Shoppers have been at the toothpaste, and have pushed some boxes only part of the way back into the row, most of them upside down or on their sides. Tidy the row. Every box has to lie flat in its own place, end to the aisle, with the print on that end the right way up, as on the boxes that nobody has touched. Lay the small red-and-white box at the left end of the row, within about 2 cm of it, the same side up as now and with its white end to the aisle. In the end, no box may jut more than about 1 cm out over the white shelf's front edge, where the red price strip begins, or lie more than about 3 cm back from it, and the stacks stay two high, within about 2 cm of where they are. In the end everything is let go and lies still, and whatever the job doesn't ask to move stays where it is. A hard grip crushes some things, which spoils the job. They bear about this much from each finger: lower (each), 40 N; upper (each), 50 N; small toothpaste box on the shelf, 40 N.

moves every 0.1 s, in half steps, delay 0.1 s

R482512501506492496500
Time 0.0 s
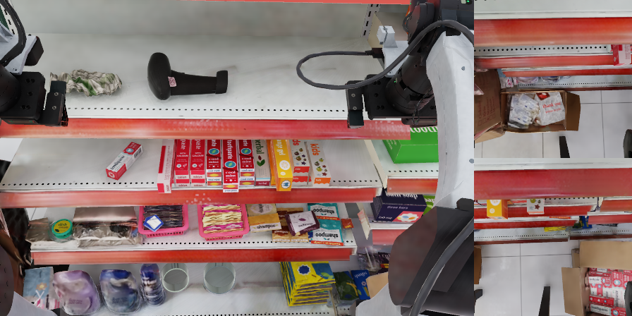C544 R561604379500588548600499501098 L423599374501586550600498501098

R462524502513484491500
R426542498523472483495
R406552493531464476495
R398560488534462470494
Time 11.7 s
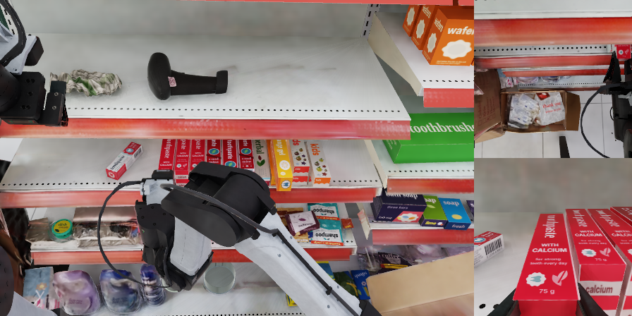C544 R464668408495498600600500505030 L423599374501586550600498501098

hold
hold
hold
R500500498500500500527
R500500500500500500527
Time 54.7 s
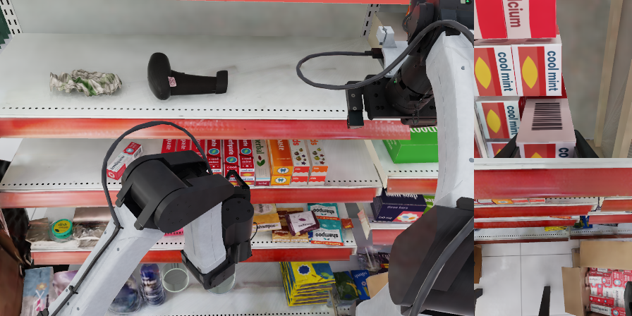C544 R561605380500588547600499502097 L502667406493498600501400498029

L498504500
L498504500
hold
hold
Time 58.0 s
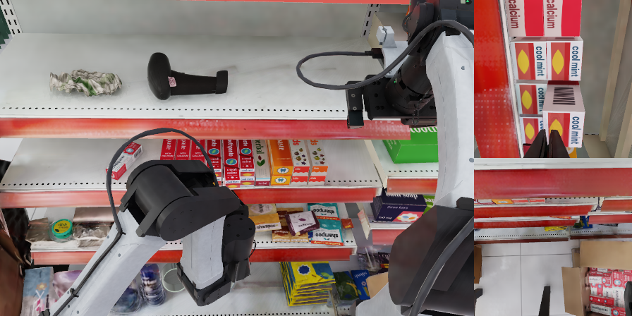C544 R561605380500588547600499502097 L502670398494502600500400502004

L499498514
L499496526502502500500
L500496538
L497498546504502502500
L497502548
L497510548502504508500
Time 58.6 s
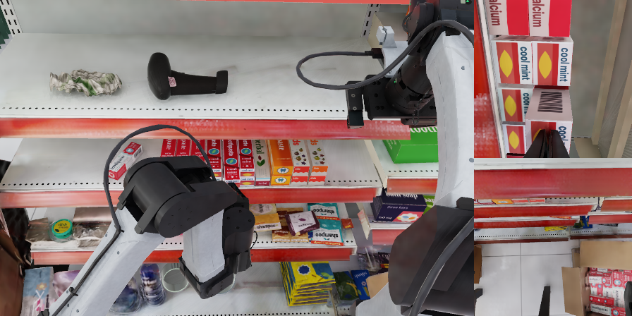C544 R561605380500588547600499502097 L502667403493499600495400498004

L498518540499504510500
L498526532497504512500
L499536522495504512500
L497538518495504512500
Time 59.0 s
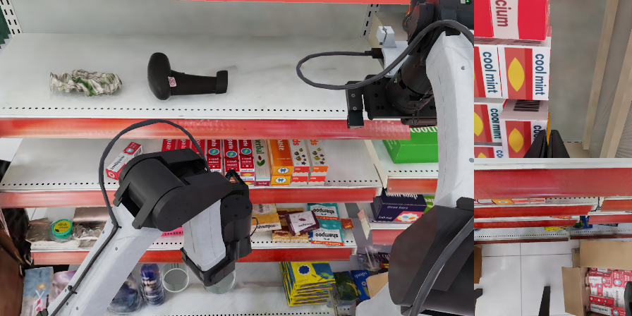C544 R561605380500588547600499502097 L502664408493496600494400495004

L495540514493504512500
L495540510493502512500
L496538508493502512500
L496538508493502512500
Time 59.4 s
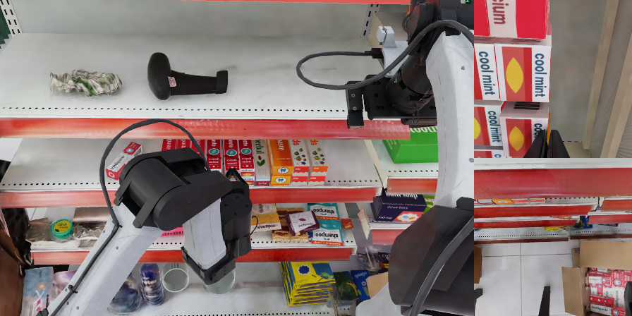C544 R561605380500588547600499502097 L502664409494495600494400495004

L494538508493502512500
L494532506493502510500
L498520504496502506500
L502508502
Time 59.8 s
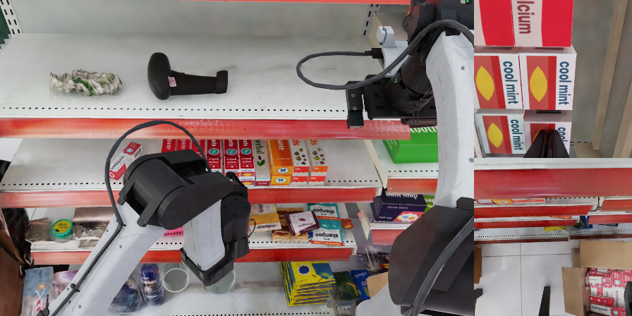C544 R561605380500588547600499502097 L501668409494497600498400497004

L502506500
hold
hold
hold
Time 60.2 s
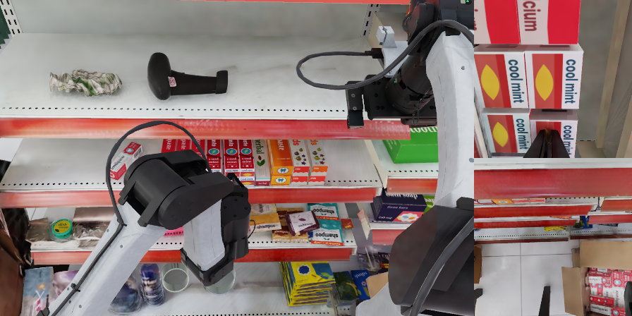C544 R561605380500588547600499502097 L502669410495498600499400498004

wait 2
L494492472498502508500
L491486443495504518500
L459480416488510541506
L439454402489518555506
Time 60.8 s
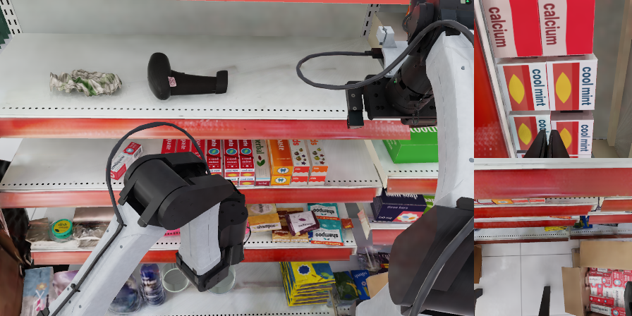C544 R561605380500588547600499502097 L498673403497504600511401505006

L408448431488526567513
L388464462488532579510
L375478483489538588514
L377486487491546592510
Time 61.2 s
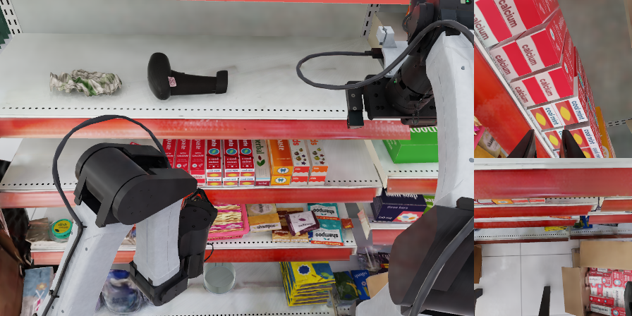C544 R561605380500588547600499502097 L476668395503515599548413512023

L389486484493556594515
L397486482497564594510
L405486479499572596515
L411486477501578596510
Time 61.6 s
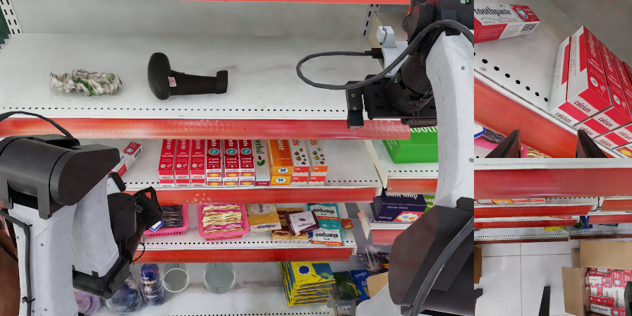C544 R561605380500588547600499502097 L447669394509531595583445510042

L419480483507586593514
L420474496515590591509
L448472537526582570507
L470476568533572554500
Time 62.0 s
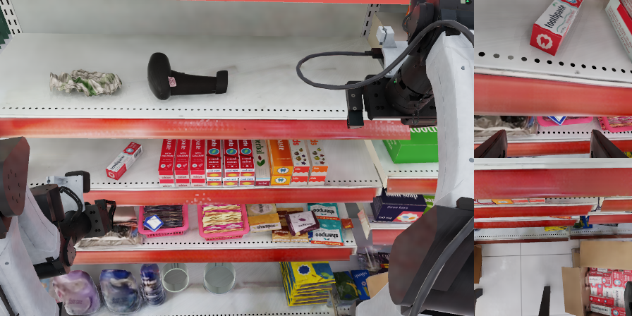C544 R561605380500588547600499502097 L425671394523545586597480484056

L496494566524554533500
L506510544513536517500
L511498523510522509500
L507492512508512504500
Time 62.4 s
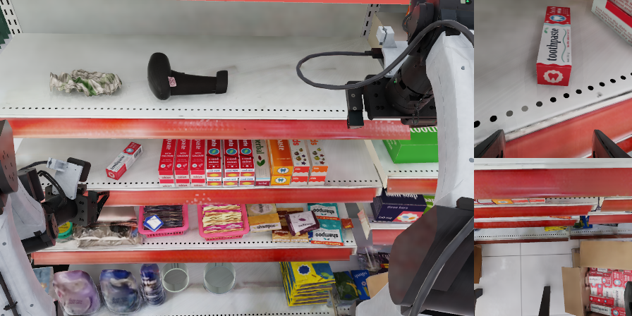C544 R561605380500588547600499502097 L424673404536542583593495462057

L506490504506506502500
L504490502504504500500
L504490504
L504490504
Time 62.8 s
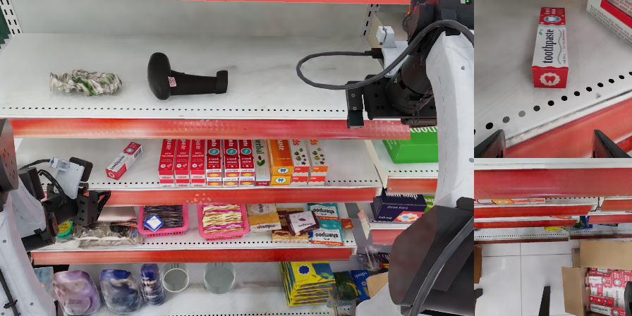C544 R561605380500588547600499502097 L424673404538542583592496461057

L502490504
L502492502
L500492502
L500494502
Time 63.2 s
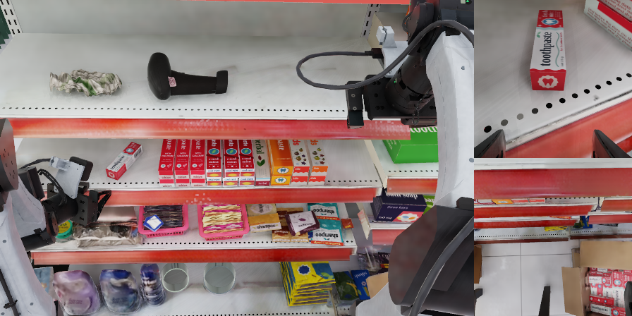C544 R561605380500588547600499502097 L425672404538541583591495460057

L500494502
L500494502
L500494502
L500494502
L500496502
L500496502
L500496502
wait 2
L507498520
L514500541500502500500
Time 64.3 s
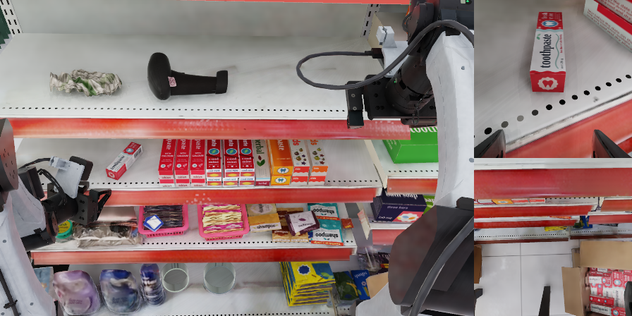C544 R561605380500588547600499502097 L424672405538540583591496460057

L519506555
L523522555494500498500
L524540545488498495500
L520544541488496495500
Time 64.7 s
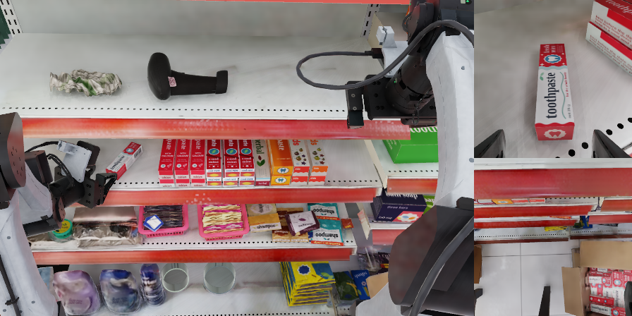C544 R561605380500588547600499502097 L427668414540537584590500457057

L514542529488494495489
L511540519488494495489
L504534506490494497494
L502530502490496497500
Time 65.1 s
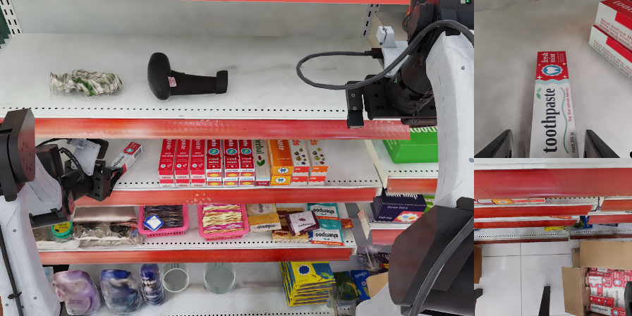C544 R561605380500588547600499502097 L430670420540537584590499457047

L500530498490496497500
L502530498490498497500
L502532496490498497500
L502532494490498497500
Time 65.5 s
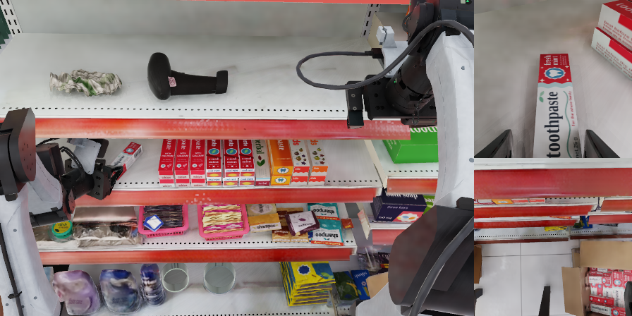C544 R561605380500588547600499502097 L429670420540537584591499458047

L502530494492498498500
L502518496494498500500
L502510496
hold
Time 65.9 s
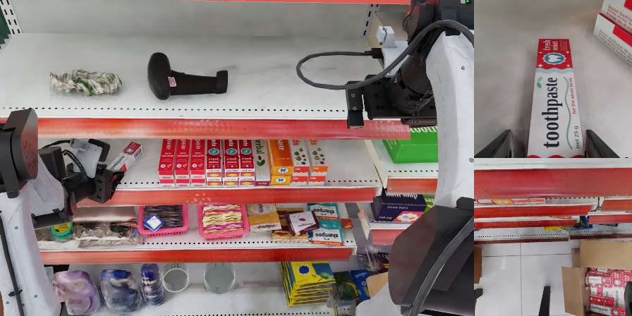C544 R561605380500588547600499502097 L430673420539540583591497459047

hold
hold
L502500498500500500495
L502500498500500500495
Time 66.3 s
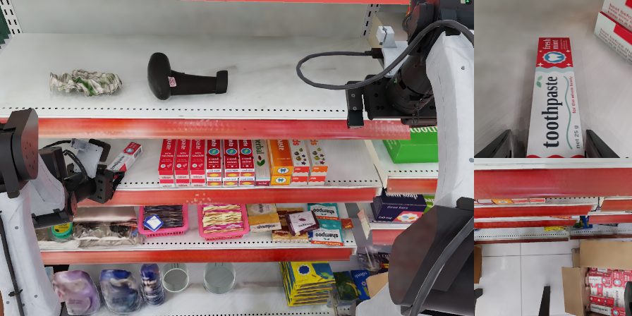C544 R561605380500588547600499502097 L430674420539540583591497459045

L502500498500500500493
L500500498500500500493
L500500498500500498493
L500500498500500498493
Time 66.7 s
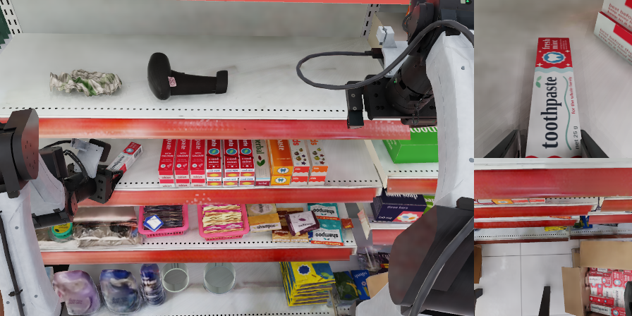C544 R561605380500588547600499502097 L430674420539540583591497459035

L500502498500500500493
L500502498500500500493
L500500498500500500493
L500502498500500500493
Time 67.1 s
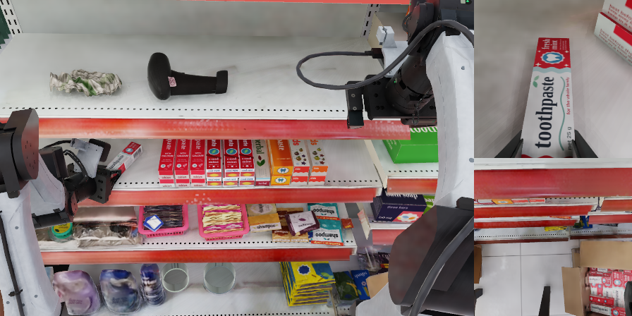C544 R561605380500588547600499502097 L430673420539540583591497459027

L500502498500500500493
L500502498500500500493
L500502498500500500495
L500502498500500500495
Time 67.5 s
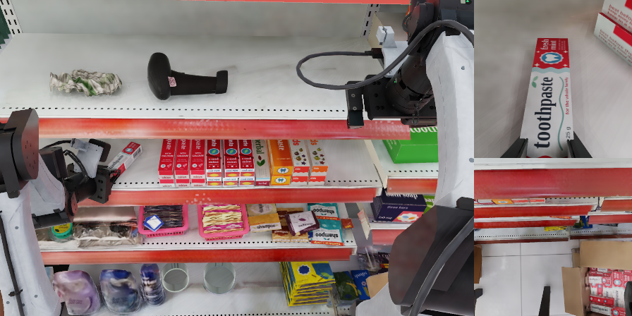C544 R561605380500588547600499502097 L430673420539540583591497459023

L500502498500500500506
hold
hold
hold
